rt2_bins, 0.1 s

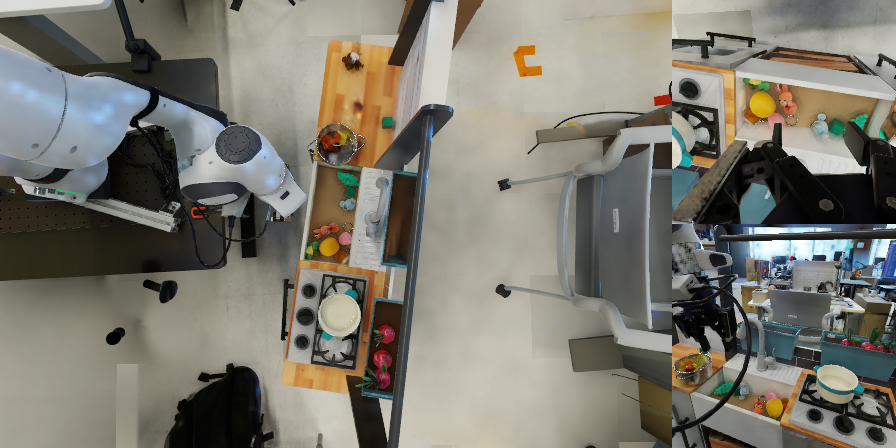R 542 -101 217, 10 -19 -98, 4 98 -18, 56. Camera 660 -190 1092, 0 4 -100, 100 -2 0

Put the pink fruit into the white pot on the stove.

0 131 126 123 127 128 128 86
